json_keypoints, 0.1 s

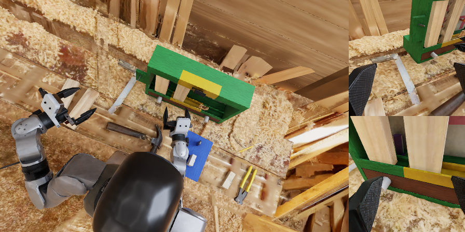R 318 13 97, 85 48 -20, 48 -88 -8, 72. L 165 277 214, 90 -36 -24, -36 -93 6, 82. Camera 71 32 857, 28 -3 -96, 46 -87 16
{"right": {"points": [215.5, -44.9, 121.1, 295.9, 53.1, 100.1, 339.7, -27.5, 93.2]}, "left": {"points": [56.6, 320.9, 242.9, 146.3, 229.7, 217.1, 183.1, 324.9, 211.2]}}

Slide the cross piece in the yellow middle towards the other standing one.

{"right": {"points": [221.1, -44.4, 121.4, 301.8, 52.9, 100.2, 344.9, -26.1, 93.3]}, "left": {"points": [58.4, 318.7, 241.1, 149.3, 235.6, 212.0, 180.2, 309.5, 208.1]}}
